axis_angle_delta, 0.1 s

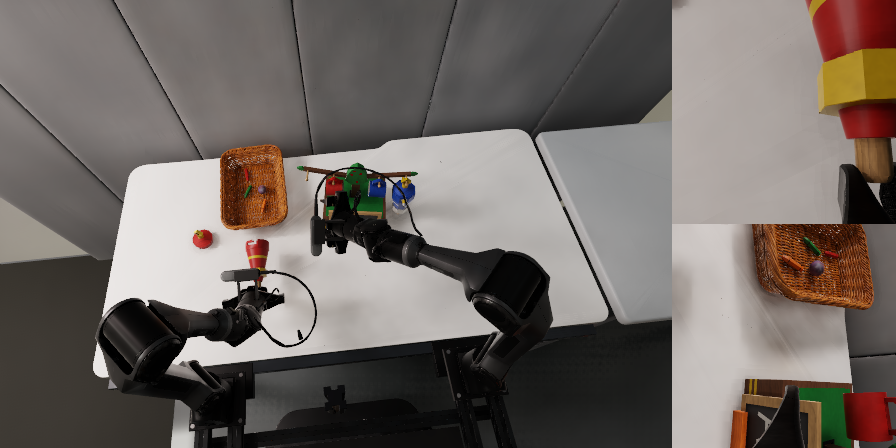R 360 19 192, 64 45 -62, 73 -8 68, 68. L 229 205 64, 60 1 -80, 2 -100 0, 13. Camera -80 21 982, 47 -3 -88, -9 -100 -1

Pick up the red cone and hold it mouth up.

right position: -2.6 0.8 1.1; rotation: 0.80 0.55 -0.24 27.7; gripper: 6.9
left position: 0.8 -0.8 1.2; rotation: -0.70 -0.70 -0.16 3.1; gripper: 0.0
